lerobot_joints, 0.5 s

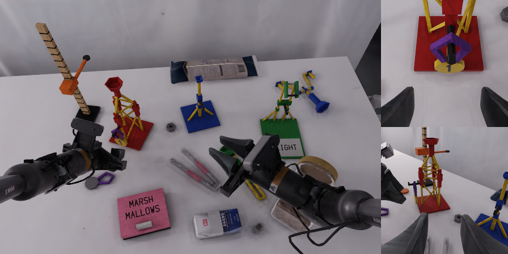R joints 29 95 -28 -28 -58 14, 326 -47 171, 66 74 -13, 74 -67 -1, 31. L joints -6 102 -43 61 -16 -51, 403 224 58, 65 -26 -72, -37 -93 -1, 59. Camera 3 5 707, 58 1 -82, -4 -100 -4
{"right_j1.pos": 29.3, "right_j2.pos": 95.2, "right_j3.pos": -27.6, "right_j4.pos": -28.4, "right_j5.pos": -58.0, "right_j6.pos": 13.8, "right_grip.pos": 29, "left_j1.pos": -6.2, "left_j2.pos": 102.0, "left_j3.pos": -42.7, "left_j4.pos": 61.3, "left_j5.pos": -16.5, "left_j6.pos": -51.3, "left_grip.pos": 56}

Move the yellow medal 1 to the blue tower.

{"right_j1.pos": 29.3, "right_j2.pos": 95.2, "right_j3.pos": -27.6, "right_j4.pos": -28.4, "right_j5.pos": -58.0, "right_j6.pos": 13.8, "right_grip.pos": 30, "left_j1.pos": -8.0, "left_j2.pos": 106.1, "left_j3.pos": -46.3, "left_j4.pos": 56.3, "left_j5.pos": -16.8, "left_j6.pos": -47.4, "left_grip.pos": 49}
